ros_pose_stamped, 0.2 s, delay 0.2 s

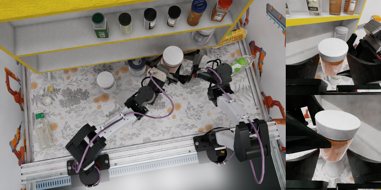R 345 -160 214, 52 85 2, 85 -52 11, 81. L 346 -131 268, 76 -63 17, -65 -76 8, 82. Camera 36 42 1130, 22 -4 -98, -18 -98 0
right_pose: {position: {x: 0.3452, y: -0.1602, z: 0.2143}, orientation: {x: -0.592, y: -0.374, z: -0.641, w: 0.315}}
right_gripper: {position: 0.0805}
left_pose: {position: {x: 0.3463, y: -0.1308, z: 0.2684}, orientation: {x: 0.616, y: -0.195, z: 0.707, w: 0.288}}
left_gripper: {position: 0.0819}

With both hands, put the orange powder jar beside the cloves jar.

right_pose: {position: {x: 0.3432, y: -0.1623, z: 0.2249}, orientation: {x: -0.574, y: -0.379, z: -0.655, w: 0.313}}
right_gripper: {position: 0.0664}
left_pose: {position: {x: 0.3464, y: -0.1365, z: 0.2785}, orientation: {x: 0.607, y: -0.193, z: 0.710, w: 0.301}}
left_gripper: {position: 0.0663}
